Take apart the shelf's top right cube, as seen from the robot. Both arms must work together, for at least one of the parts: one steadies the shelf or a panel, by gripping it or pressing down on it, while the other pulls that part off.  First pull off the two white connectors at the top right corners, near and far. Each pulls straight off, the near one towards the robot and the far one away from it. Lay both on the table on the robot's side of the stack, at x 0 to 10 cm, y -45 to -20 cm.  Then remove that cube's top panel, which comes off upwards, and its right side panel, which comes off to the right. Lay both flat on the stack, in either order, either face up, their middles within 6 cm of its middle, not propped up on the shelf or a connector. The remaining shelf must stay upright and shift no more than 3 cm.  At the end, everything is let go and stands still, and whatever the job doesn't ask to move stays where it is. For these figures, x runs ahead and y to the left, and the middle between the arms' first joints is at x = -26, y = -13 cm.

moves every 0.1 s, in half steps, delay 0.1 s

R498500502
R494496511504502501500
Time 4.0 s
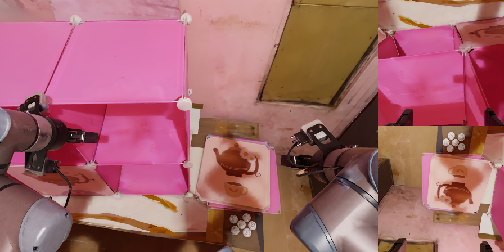C558 R577641316507588547401502512088 L424641337506588548401500512087

R485492522508504499500
R474486539514508500500
R460480553520512503500
R444474567526514504500
R427466577533516509500
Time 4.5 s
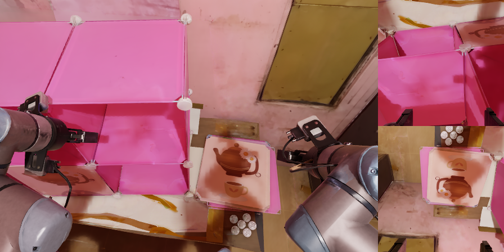C558 R574639320509585551401501515088 L424641337506588548401500512087

R408460582539516511500
R387452585544516518500
R368444583549514523500
R348436576552512531500
R332430564553508538500
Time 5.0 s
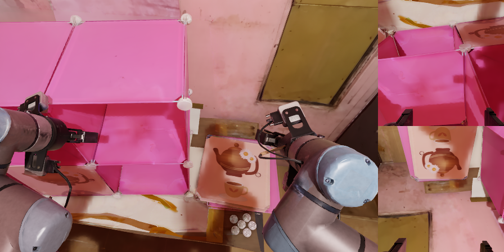C558 R560633332509574567403491523088 L424641337506588548401500512087

R320426550555506544500
R310424532552502550500
R308424516549498553500
R310426498545494557500
R317430483540490558500
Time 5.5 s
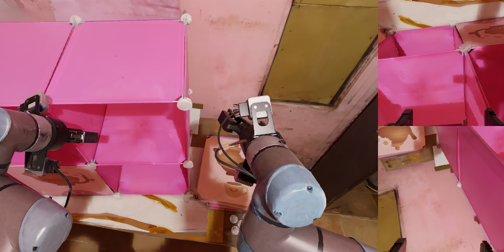C558 R533622340497553585409464519088 L424641337506588548401500512087

R330434471537488558500
R348442463531486555500
R368450460524486548500
R394460461519488539500
R423472469512490528500
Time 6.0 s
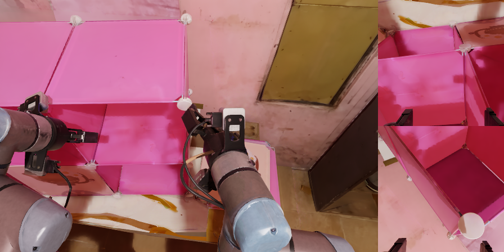C558 R509612336480533592422437505088 L424641337506588548401500512087

R450482479507494519500
R473490488505496511500
R487496494501498506500
R494498497
R496500497
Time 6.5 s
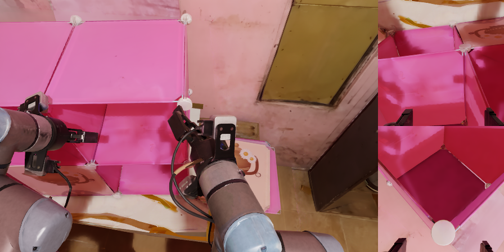C558 R502609333474527593429430500088 L424641337506588548401500512087

hold
hold
hold
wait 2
R496504512500500500472 L499500492504500501460
R495506524500500500472 L498500484508498499460
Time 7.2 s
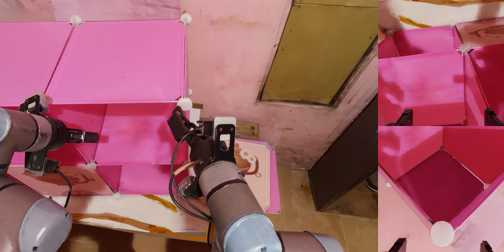C558 R501609332473527592429429500088 L424641337506588548401500512087

R491510535500502500472 L495500475510498499460
R493508537 L496500473512496500490
R490508541502502500487 L489504478514496500464
R490508543 L480508485516494498480
R488510545 L473512490520494499493
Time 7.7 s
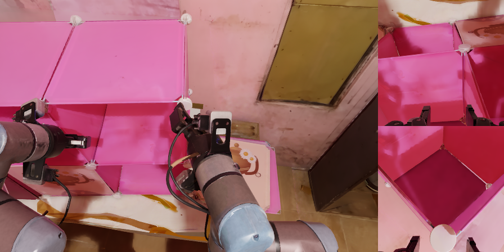C558 R500611337473527593430429501059 L423641334506585552401500511047

R488510545 L469514494522494499493
R491508539 L472514496518496498500
R494504527 L469516502518496498500
R496502518 L469518508518496498500
R499500510 L464518513518494498500
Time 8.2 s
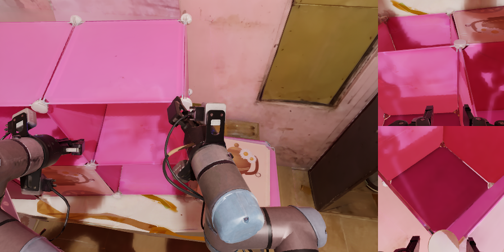C558 R498613343474527593430429500059 L419643333505579561400500509040

R499498506 L462520515520494499500
R499498504 L459520517520494499500
L464518513518496500500
L469516518516496500500
L477514521516496500500
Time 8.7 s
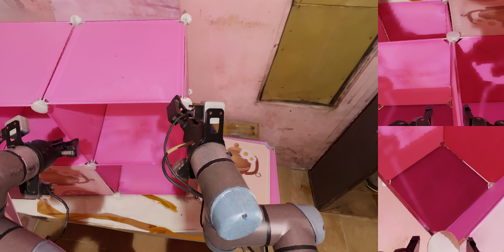C558 R498613344474526593430429500059 L414646335504573568400500506040

L482512526516496500500
L486512526516496498500
L486510526514496500500
L489510525512496500500
L489510523512496500500
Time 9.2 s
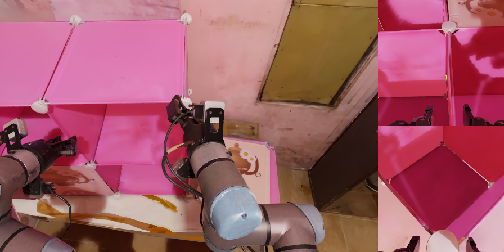C558 R498613344474526593430429500059 L411647338503567574400500504040

L491508521510496499500
L492506515508498499500
L494506515506498499500
L496504514506498499500
L498504514
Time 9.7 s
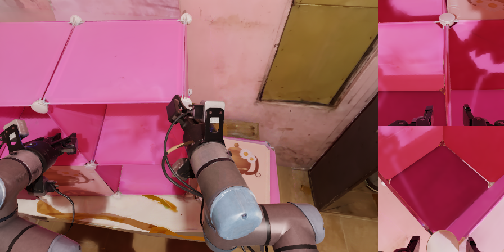C558 R498613344474526593430429500059 L410648341502563578400500502040

L500504514506498501500
L500504512
L500504512
L501504510504498501500
L501504510
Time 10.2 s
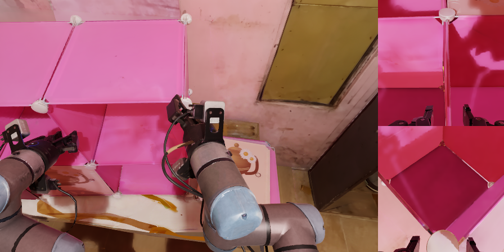C558 R498613344474526593430429500059 L410649343501561579400500501040

L501504510504500499500
L501502510
L501502510504500499500
L499502508
L499502508504498501500
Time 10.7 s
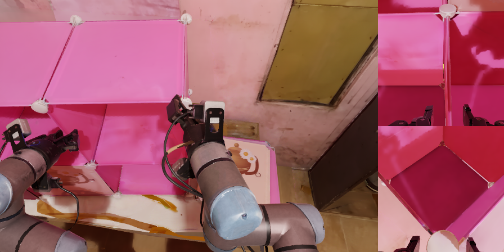C558 R498613344474526593430429500059 L410649345501559581400500501040

L499504508
L499504508
L501504510504498501500
L501502508
L501502506
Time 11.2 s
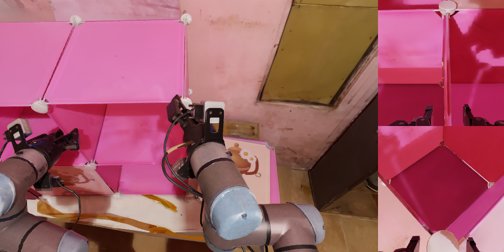C558 R498613344474526593430429500059 L410649346500558582400500500040

L499502504
hold
hold
hold
hold
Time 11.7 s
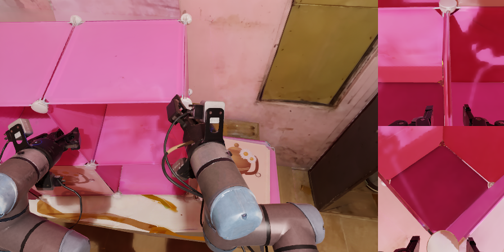C558 R498613344474526593430429500059 L410649346500557582400500500040

hold
hold
R502500500500500498460 L500500500500500500460
R502500500500500498460 L500500500500500500460
R502500500500500500460 L502500500500500500460
hold
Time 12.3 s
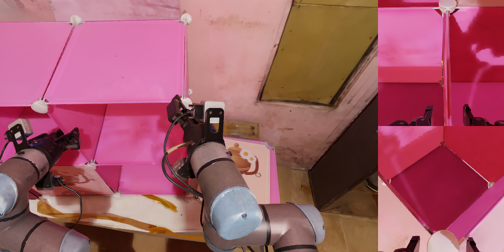C558 R498613344474526593429429500052 L409650346500557582400500500034

R500500500500500500460 L502500500500500500472
R500500500500500500462 L502500500500500500488
R498500500500500500462 L504500499500502498494
R498500500500500500462 L504500499500502500494
L504500499500502500494
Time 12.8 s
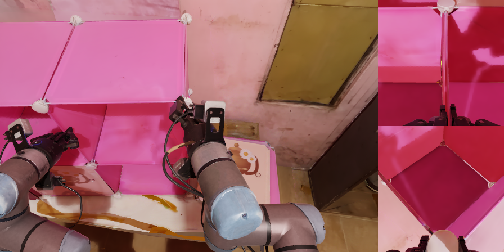C558 R498613344474526593429429500038 L409650346499557582400500499006

hold
R498500488
R497500475
R498500473
R499500465498498500490
R501498464
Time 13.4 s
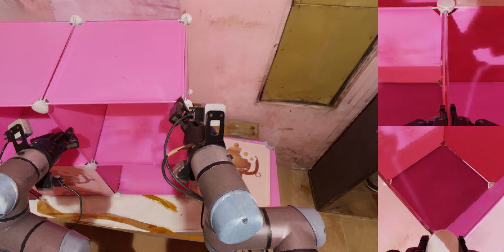C558 R498613342474526593429429501038 L409650346499557582400499499006

R503498466496496499490
R514492472487490494490
R523486477479482491490
R535476483470476486490
R542468486464470483490
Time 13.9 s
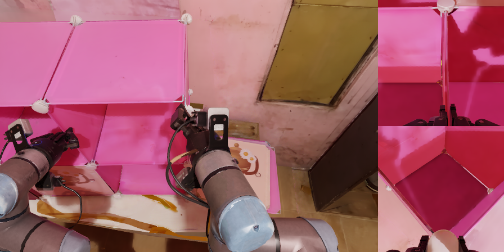C558 R500612337471532590428431501038 L409650346499557582400499500006

R544468488462470483490
R542468490464470485490
R532476490473478490490
R521482493483486494490
R513490496490492497490
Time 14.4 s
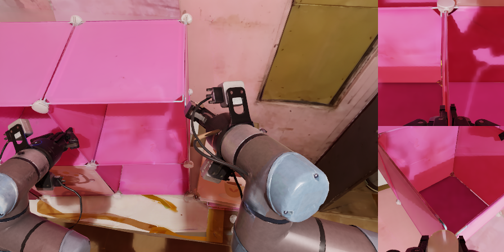C558 R506608336462550578422438502038 L409650346499557582400499500006

R506494499
R502496500
hold
hold
R507510509498502502490
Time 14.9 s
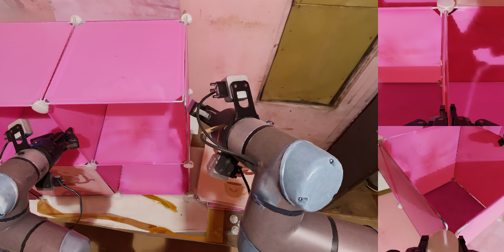C558 R507607335461553575421439502038 L409650346499557582400499500006

R522546533492506503490
R547600569481512505490
R574672605469518508490
R603750633456526510490
R586716609463522507490
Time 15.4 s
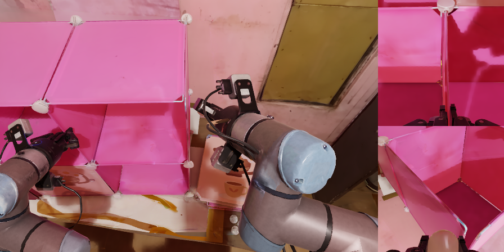C558 R511617343463557573423438510038 L409650346499557582400499500006

R600772609455526508490
R575708573465520505490
R591776569455526508490
R568716546465520507490
R584794534453526508490
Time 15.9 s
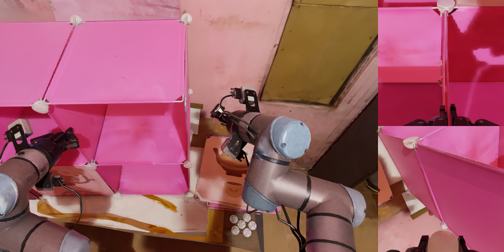C558 R525654358468571563428439532038 L409650346499557582400499500006

R562730519463520507490
R575806496449526507490
R554736487461520507490
R561806454447528507490
R544734456459522504490
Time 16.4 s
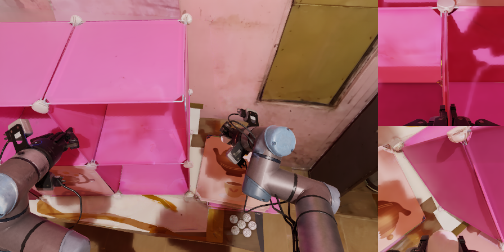C558 R536693361472583549435446554038 L409650346499557582400499500006

R546792415447526505490
R532722428459520504490
R528770383449524505490
R518704401461518505490
R511738358451522503490
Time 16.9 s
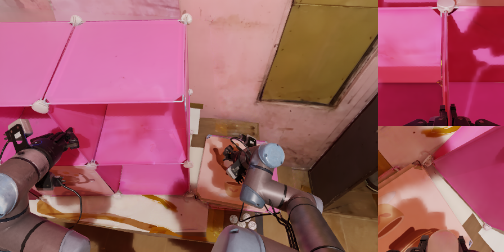C558 R543732351474592530444460573038 L409650346499557582400499500006

R506676386461518503490
R497698346453520504490
R487702315447522503490
R487660345457518502490
R479652328455518502490
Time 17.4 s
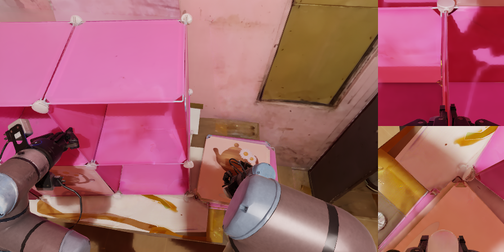C558 R544763331474596510453478585038 L409650346499557582400499500006

R475630331457516502490
R473610341461514503490
R476582369469510502490
R482552409480508501490
R490528444488504500490
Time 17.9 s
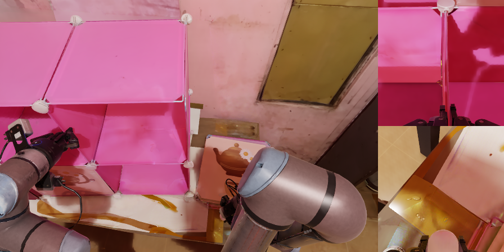C558 R540782307473596492460496591038 L409650346499557582400499500006

R494514469494502499490
R496506485
R499502492
R499500496
hold
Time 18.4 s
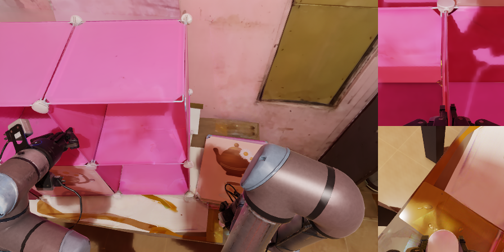C558 R540785302473596489461500592038 L409650346499557582400499500006

hold
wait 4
R502512502
R502532502
R500544500
R500540500
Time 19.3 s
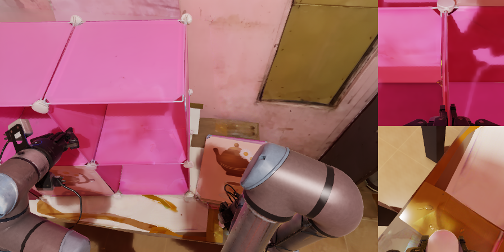C558 R539786302473596489461500592038 L409650346499557582400499500006

R500530500
R500518500
R500510500
R500504500
hold
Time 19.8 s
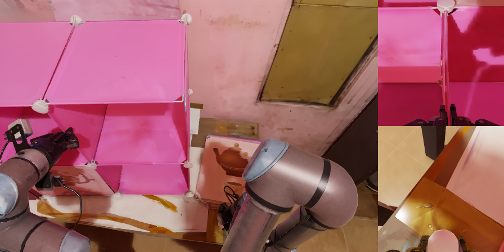C558 R539790302473596489461500592038 L409650346499557582400499500006

hold
hold
R500500500500500500529
R500500500500500500528
R500474500500500500529
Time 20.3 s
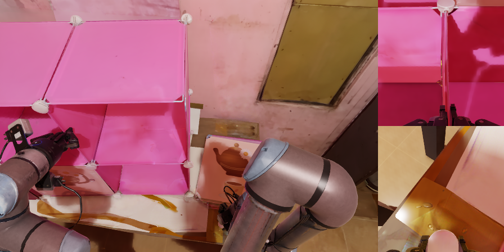C558 R539791302473596489461500592038 L409650346499557582400499500006

R500446500500500500529
R497406522506498501522
R494374542512494502506
R491354567520490501500
R486344587526486502500
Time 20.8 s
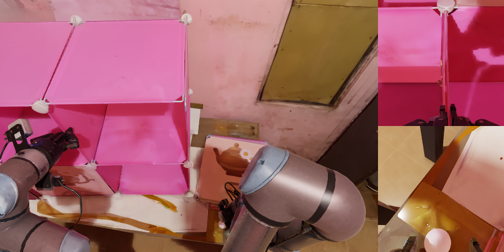C558 R539781304473596490460498592066 L409650346499557582400499500006

R490378573522488501500
R487376581524488501500
R486372589526486502500
R484360601528484502500
R483348609532482502500
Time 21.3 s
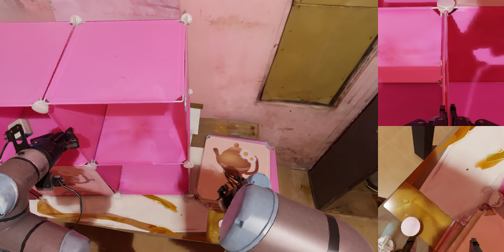C558 R538761317473596501454486588066 L409650346499557582400499500006

R486380585524486501500
R486376587526486502500
R485372591526486502500
R486360601530484502500
R485348611532484502500
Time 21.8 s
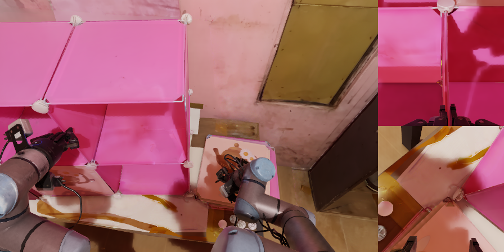C558 R536742331471595512448474581066 L409650346499557582400499500006

R488380585526486502500
R486376587526486502500
R485372591526486502500
R484358601530484502500
R483348609532484502500
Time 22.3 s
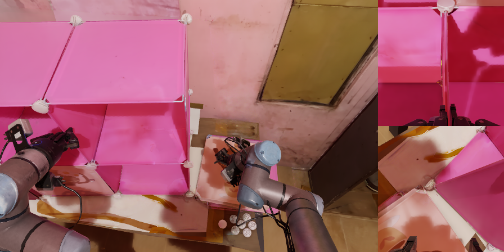C558 R534722346469592523442462572066 L409650346499557582400499500006

R486380585526486502500
R486376587526486502500
R485372591526486502500
R482358601530484502500
R481348610532482502500
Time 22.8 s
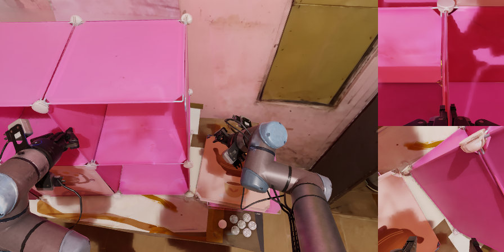C558 R532703360466587534438452561066 L409650346499557582400499500006

R484380585524486501500
R482380588526486502500
R480376590526486502500
R476362602530484502500
R473350609532484502500
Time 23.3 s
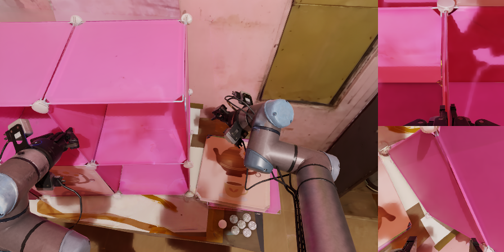C558 R529683375462581544434443548066 L409650346499557582400499500006

R478382586524486501500
R476380588526486502500
R473376591526486502500
R468364601530484502500
R465354610532482502500
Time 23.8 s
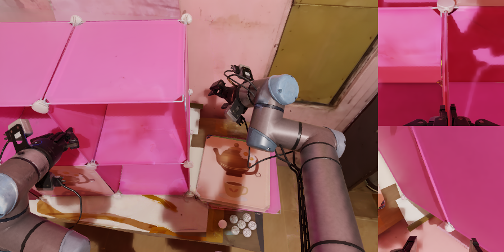C558 R526663389457574552431436534066 L409650346499557582400499500006

R470386585524486501500
R470382589526486502500
R467378590526486502500
R464366600530484502500
R461354610532484502500
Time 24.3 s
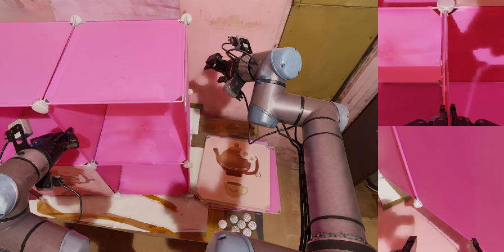C558 R521644404452566558430432519066 L409650346499557582400499500006

R470386587524486501500
R466386582522488501500
R463386582520488501500
R453386576516492500500
R448386574512494500500
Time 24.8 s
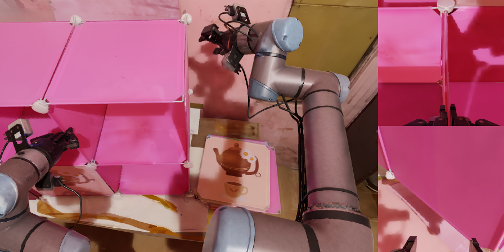C558 R516626418448557563429430505066 L409650346499557582400499500006

R447414561508496501500
R451442550
R456468542
R461486535
R465494532
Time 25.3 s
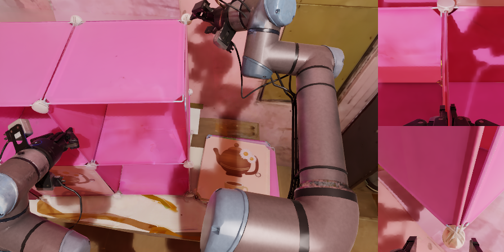C558 R509614427446554564429429500066 L409650346499557582400499500006

R470498528
R472500524
R479500519
R482504516
R482506514
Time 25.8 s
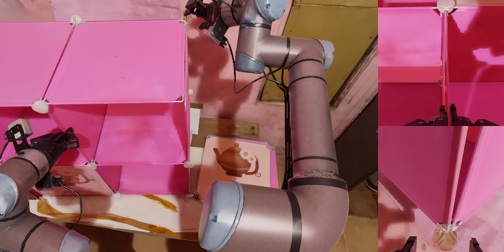C558 R505613431446554564429429500066 L409650346499557582400499500006

R484508514
R484510512
R486510512
R486508510
R488508511
